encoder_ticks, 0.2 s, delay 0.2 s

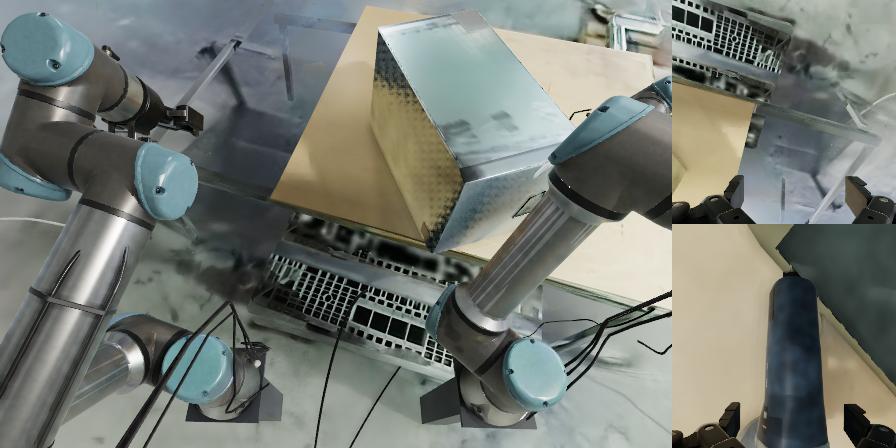R joints 47 -65 94 -116 -68 -12, 603 -554 102, 22 31 -93, 49 79 38, 88. L joints 72 -125 111 -104 -81 -15, 384 366 417, 48 1 -88, 0 100 1, 88. Camera -119 48 933, 51 1 -86, 2 -100 0
2582,1313,3114,731,1273,1913,88,2872,623,3314,867,1124,1876,88

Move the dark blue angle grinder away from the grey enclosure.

2594,1337,3134,684,1274,1926,88,2872,623,3314,867,1124,1876,88
